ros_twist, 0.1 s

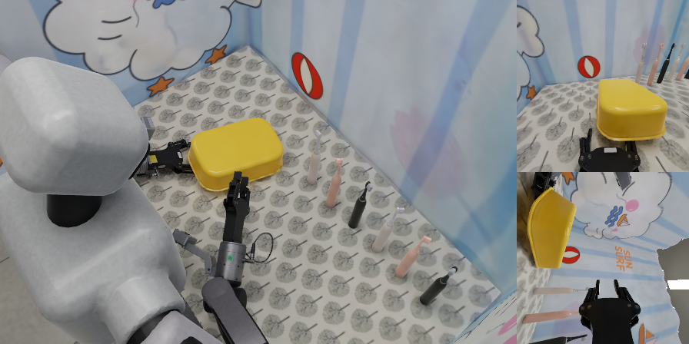R 311 55 194, 68 67 29, -39 0 92, 34. L 315 282 18, 91 -23 -34, -25 -97 0, 69. Camera 12 -403 1118, 32 42 -85, 80 -60 0

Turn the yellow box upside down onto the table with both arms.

right_twist: {linear: {x: 0.000, y: 0.000, z: 0.000}, angular: {x: 0.00, y: 0.00, z: 0.00}}
right_gripper: {position: 0.034}
left_twist: {linear: {x: -0.057, y: 0.011, z: 0.002}, angular: {x: 0.00, y: 0.00, z: 0.00}}
left_gripper: {position: 0.070}
